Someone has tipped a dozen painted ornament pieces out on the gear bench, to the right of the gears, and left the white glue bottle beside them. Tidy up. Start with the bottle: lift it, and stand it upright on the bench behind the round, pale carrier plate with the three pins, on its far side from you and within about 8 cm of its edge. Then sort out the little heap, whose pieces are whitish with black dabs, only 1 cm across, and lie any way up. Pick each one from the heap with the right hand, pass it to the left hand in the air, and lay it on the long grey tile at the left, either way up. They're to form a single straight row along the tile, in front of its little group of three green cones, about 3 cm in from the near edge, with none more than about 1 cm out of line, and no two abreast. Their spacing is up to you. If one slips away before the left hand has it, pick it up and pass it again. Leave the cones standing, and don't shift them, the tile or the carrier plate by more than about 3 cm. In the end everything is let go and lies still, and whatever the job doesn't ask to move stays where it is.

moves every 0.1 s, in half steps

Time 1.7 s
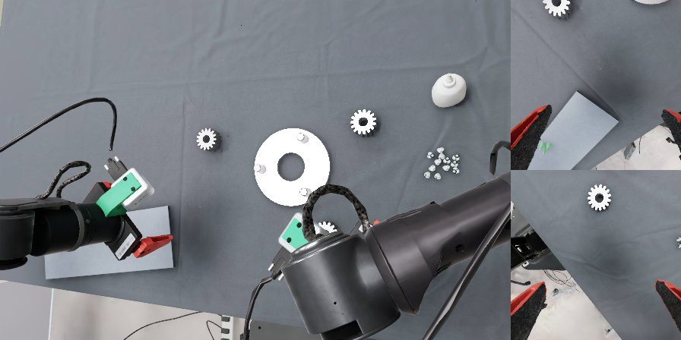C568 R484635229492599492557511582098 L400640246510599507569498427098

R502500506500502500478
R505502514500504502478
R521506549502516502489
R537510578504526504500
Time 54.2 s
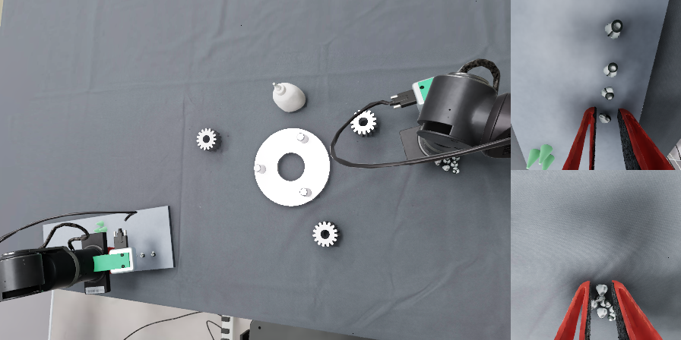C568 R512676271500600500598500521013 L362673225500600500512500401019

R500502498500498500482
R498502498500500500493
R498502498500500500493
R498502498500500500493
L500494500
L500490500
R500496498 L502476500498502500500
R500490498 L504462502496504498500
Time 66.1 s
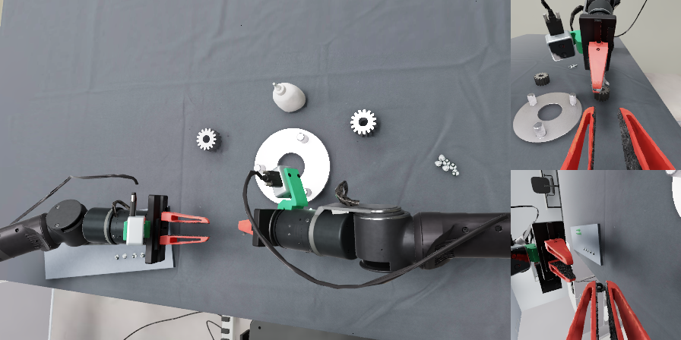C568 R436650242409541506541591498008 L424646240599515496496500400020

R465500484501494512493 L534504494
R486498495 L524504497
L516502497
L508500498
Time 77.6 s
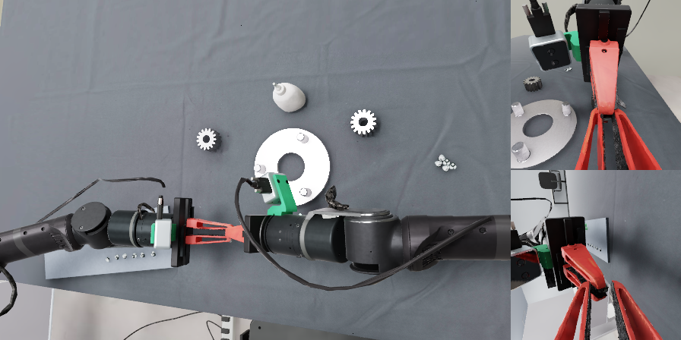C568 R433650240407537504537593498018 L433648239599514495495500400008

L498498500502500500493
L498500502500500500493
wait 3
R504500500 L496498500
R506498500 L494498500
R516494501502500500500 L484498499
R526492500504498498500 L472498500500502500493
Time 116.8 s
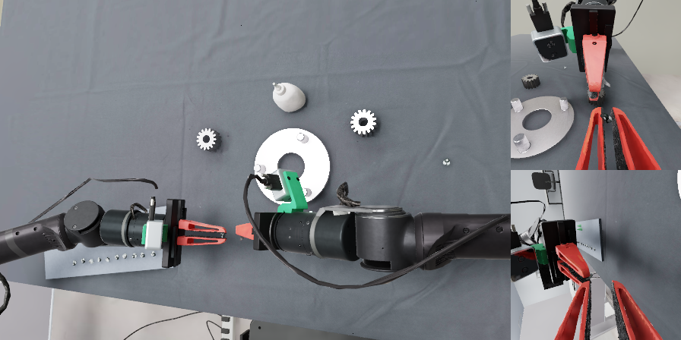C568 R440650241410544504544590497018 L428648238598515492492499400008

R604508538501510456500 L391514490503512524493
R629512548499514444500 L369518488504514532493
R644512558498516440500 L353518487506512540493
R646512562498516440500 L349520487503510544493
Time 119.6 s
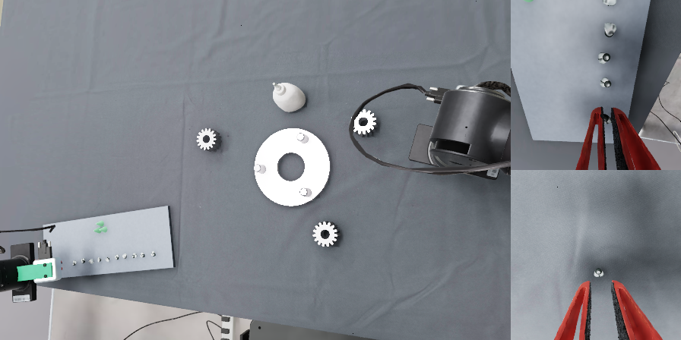C568 R514671266500600499595500470018 L324667220500600501512501401008

R498508500 L500514502
R498516498 L500524502
R498522498 L500528502
R498522496 L502522500
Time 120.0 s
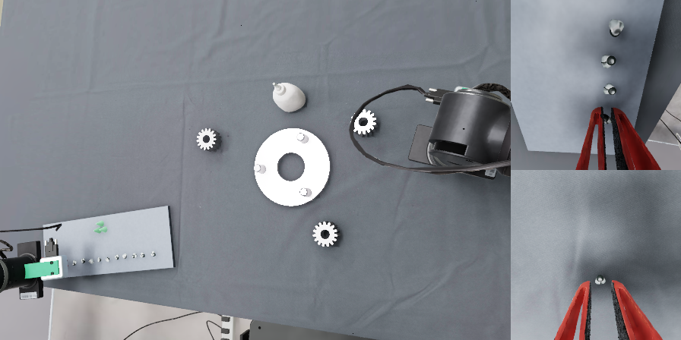C568 R514674266500600500595500470018 L323671221500600501512501401008

R498522496 L502514498
R500514498 L500506498498500500514
R500508498 L500502500498500500513
R500504500500500500482 L500500502500500500510
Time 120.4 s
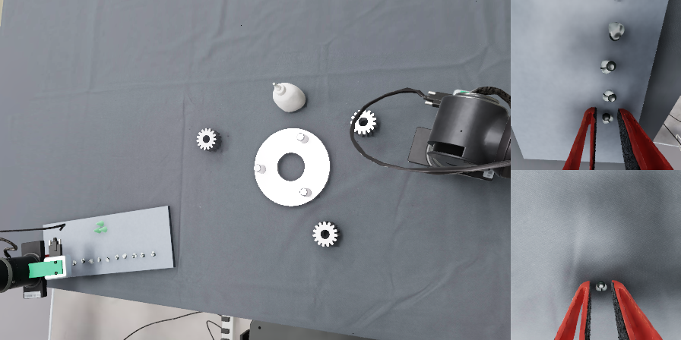C568 R513676266500600499595500470013 L324673220500600500512500401019

R500502500500500500482
R502502498500500500493
R502502498500500500493
R502502498500500500493
L498494500
L498490500
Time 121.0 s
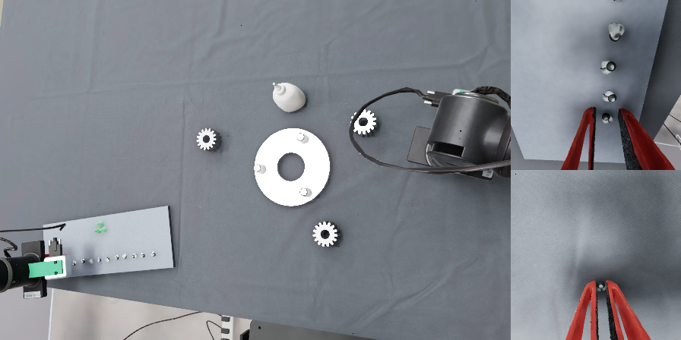C568 R513676266500600500595500470008 L324673221500600500511500401020

R500496498 L502476500
R500490498 L504462500500500498500
R498470498 L530462506493506484500
R496450500502500502493 L551466511488510475500
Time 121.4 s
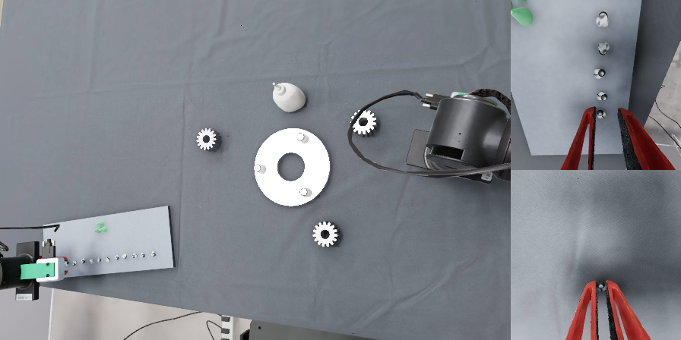C568 R512674264499600499596501470008 L328667220508600495508495400020

R474444498507498512493 L587470523487514457500
R453450493509496517493 L614472529487518445500
R419454479514492531493 L628472537488518439500
R392454470516490541493 L632472536490516436500
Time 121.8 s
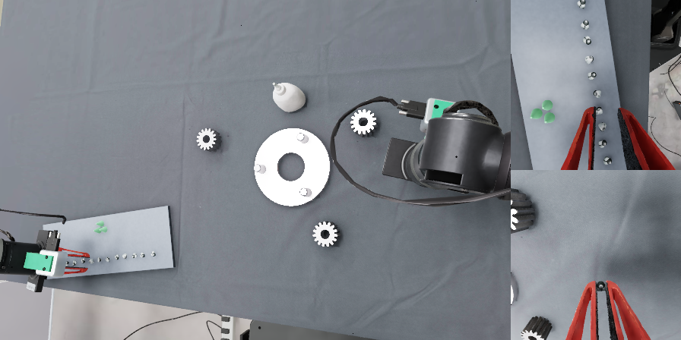C568 R499665261482598506595519475008 L351661224544588482490485402020

R384458463515488545493 L634472536494510438500
R381460459513488547493 L634472532496508440500
R379466455509488550493 L636474528499504442500
R377470453509486550493 L636476526499500442500
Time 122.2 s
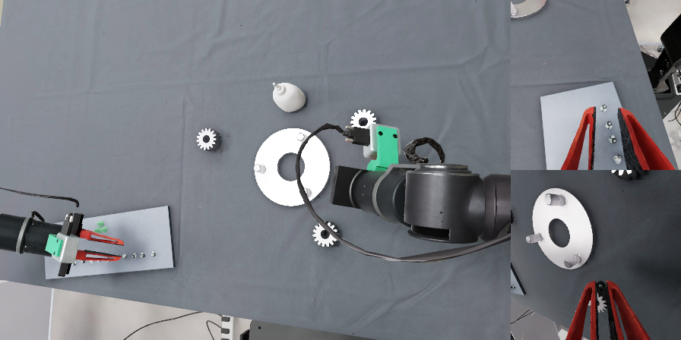C568 R475657255449585513584553485008 L377654231576561479481491402020

R375474451507486550493 L636476522499496446500
R371476446503484552493 L636476522497492450500
R371480448501484554493 L635474520499490454500
R373484447499486554493 L635476520500486458500
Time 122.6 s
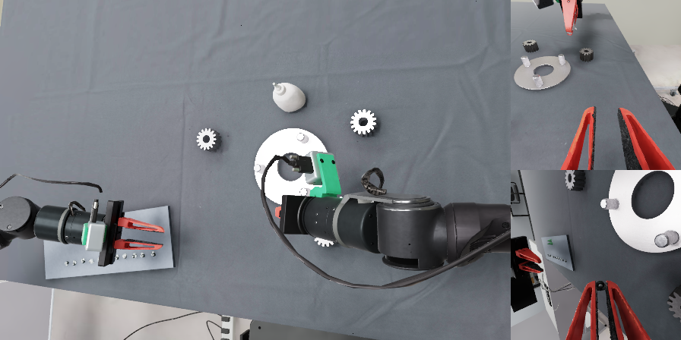C568 R450651247420559510559581496008 L403648238594532487487500401020

R391490454499488546493 L625476515498486466500
R405492457496488538493 L617476509496488470500
R438496474497492524493 L588484503497492480500
R463498484499496512493 L566496496495496488500
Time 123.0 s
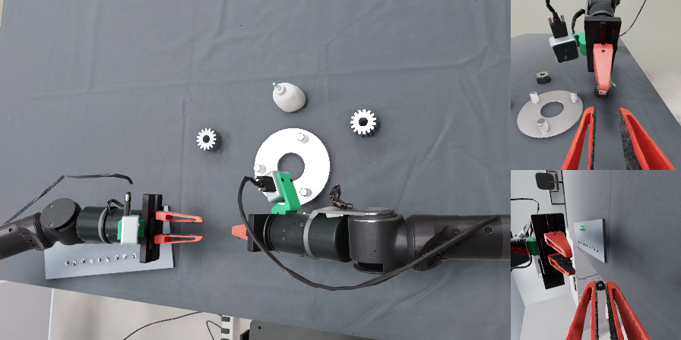C568 R435650241408539505539592498008 L421645241598517495495501400020

R484498495 L546502495498500494500
R496498500 L536508494
R498498502 L524506495
R500496504 L514506495
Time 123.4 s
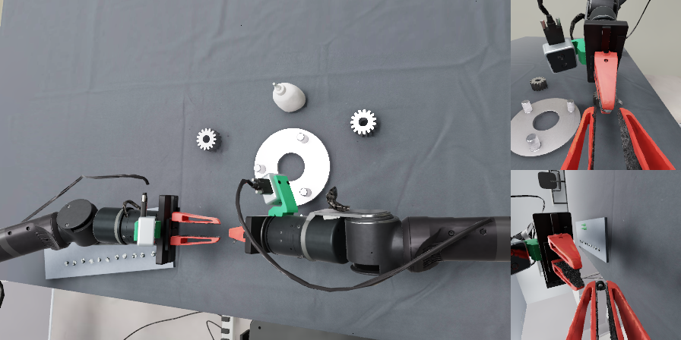C568 R434650240407538504538593499008 L428646240599514495495500400020

R500496504 L506504498
R500498504
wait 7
L502502500
L506504500
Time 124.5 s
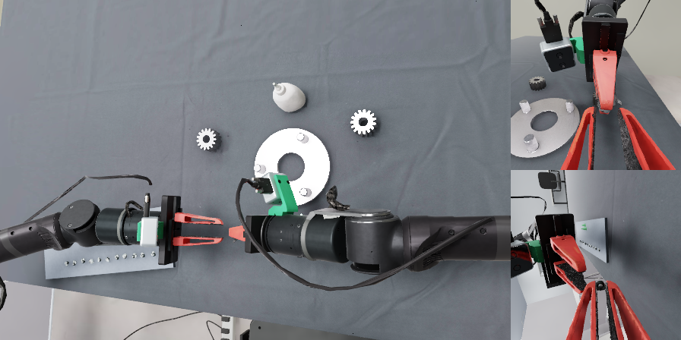C568 R434650240407538504538593498008 L429646240599514495495500400020

L518508497
L526512496
L524510495
L516506497
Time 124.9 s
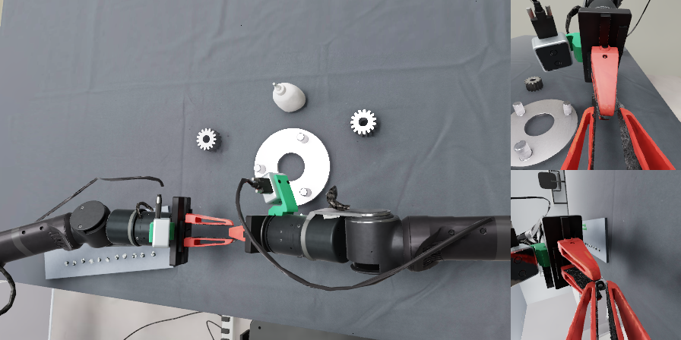C568 R434650240407538504538593499008 L433648239599514495495500400020

L508502500500500500480
L502500500500500500480
L500500500500500500491
L500500500500500500491
L500500500500500500491
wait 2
R500498500500500500514
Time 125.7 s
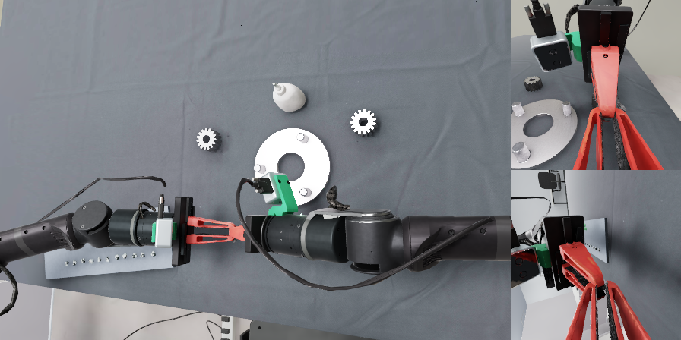C568 R434650240407538504538593499010 L434649239599514495495500400009

R500500500500500500513
R500500498500500500509 L500500500500500500493
L500500500500500500493
L500500500500500500493
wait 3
R502498500 L498498500
R506498500 L494498500
R522492499 L482498501
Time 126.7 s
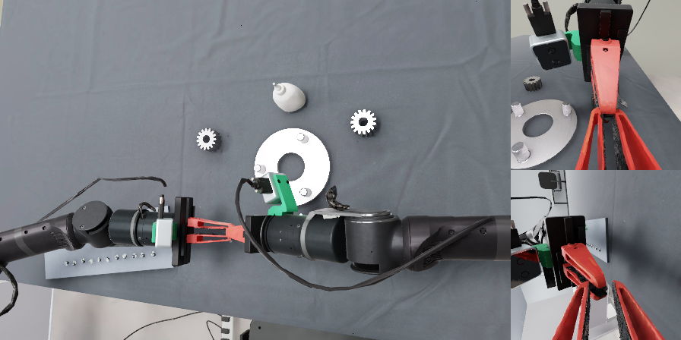C568 R433650240407537504537593499020 L434649239599514495495500400008

R536486498 L472498500
R556480503 L444504497502502508493
R568476504 L421508493503506514493
R564480506 L387512487505510524493
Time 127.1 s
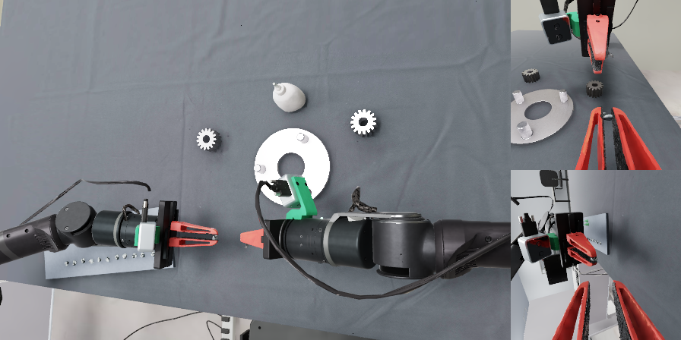C568 R443645239407537503537593499020 L423650237598519490490499400008

R558484507 L363516484506512532493
R538490506 L345518485504510540493
R522494507 L341518483503508544493
R510496503 L341516481503506550493
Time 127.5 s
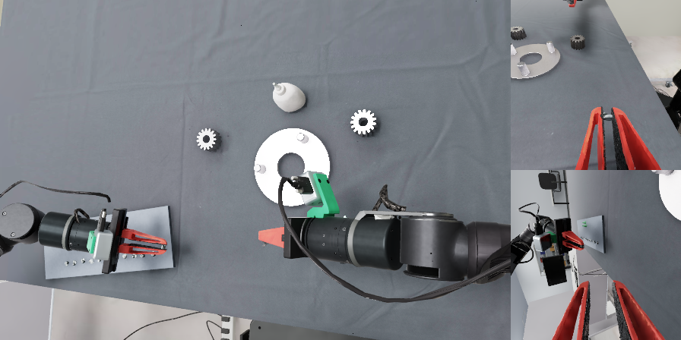C568 R449644239408538504538593498020 L395654232587545482482496402008

R504496502 L343516479503504554493
L345512479503500556493
L345512479503496558493
L344510477506492560493
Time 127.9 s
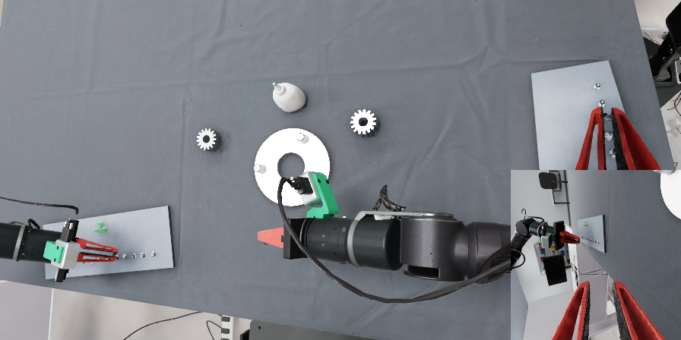C568 R449644239407538504538593498020 L364659227562576482485490402008

L344510475506488562493
L346508473508484564493
L348508473512482565493
L362508472514480559493
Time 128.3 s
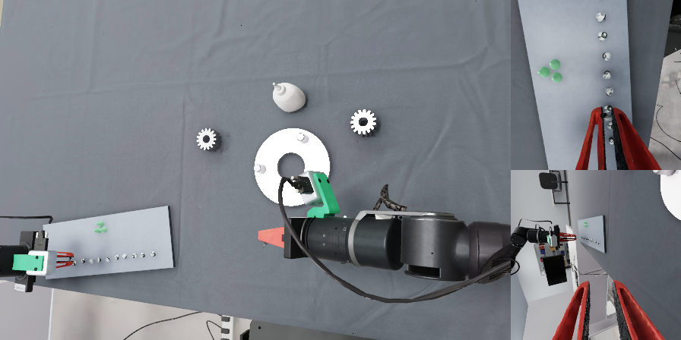C568 R449644239407538504538593499020 L334662224523597494501494400008

L376508469511480553493
L416512475506486536493
L453514481503492520493
L479518487501496510493
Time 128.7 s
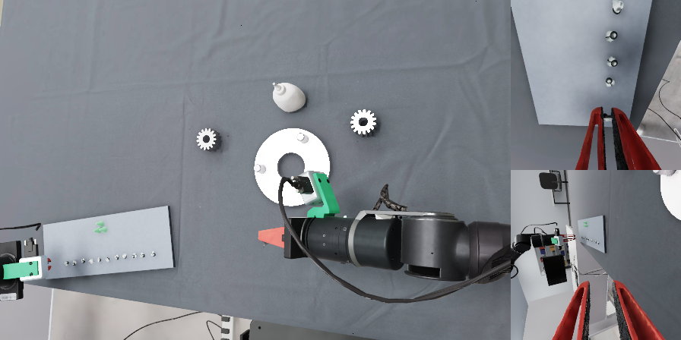C568 R449644239407538504538593499020 L319664221501600500512500401008

L496520492
L500516496
L502512498
L500506498
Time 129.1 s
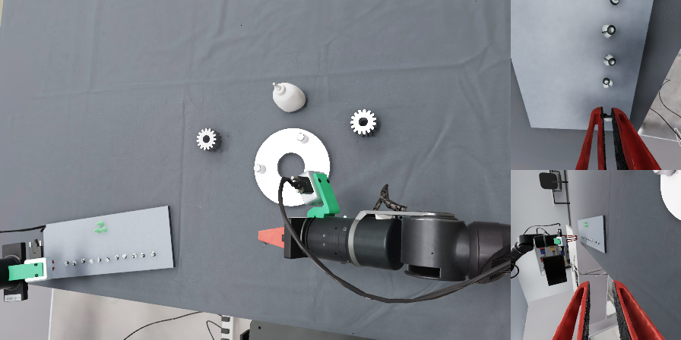C568 R449644239407538504537593499020 L318667220500600500512500401008

hold
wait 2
L500508500
L500514500
L500524500
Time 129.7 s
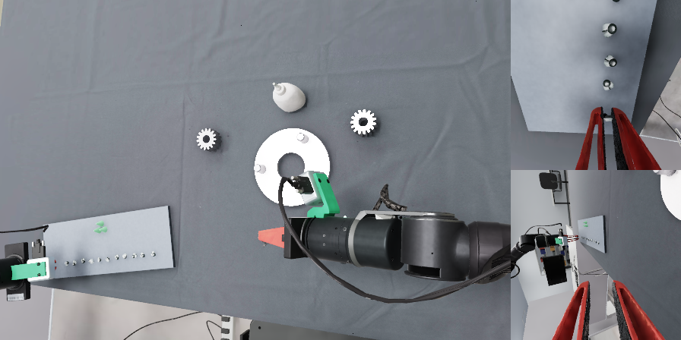C568 R449644239407538504537593499020 L318668220499600500512500401008

L502530500
L502522498
L504514498
L500506498500502500514
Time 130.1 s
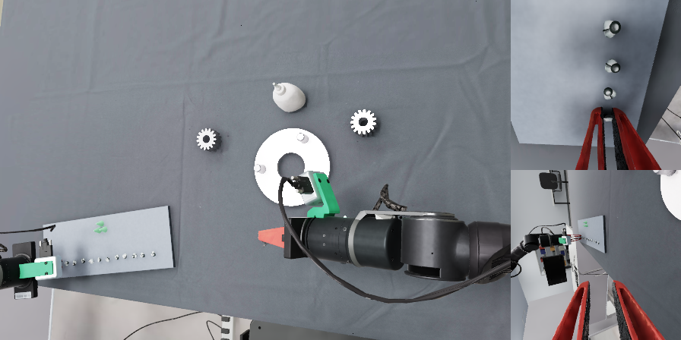C568 R449644239407538504537593499020 L318673220499600500512500401009

L500502500500502500513
L500500500500500500509
hold
hold
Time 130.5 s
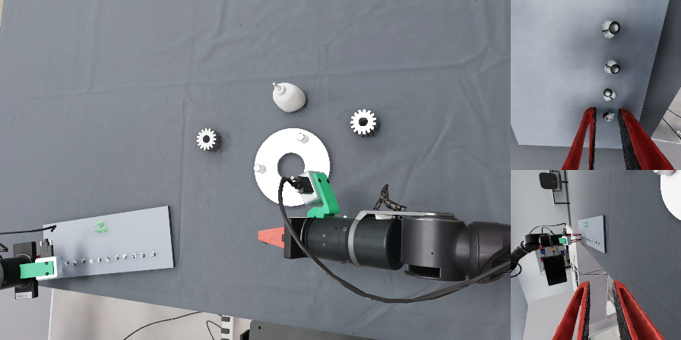C568 R449644239407538504537593499020 L318673220499600500512500401019

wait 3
L500494500
L500488500
L500466500
L500444500
L494432500
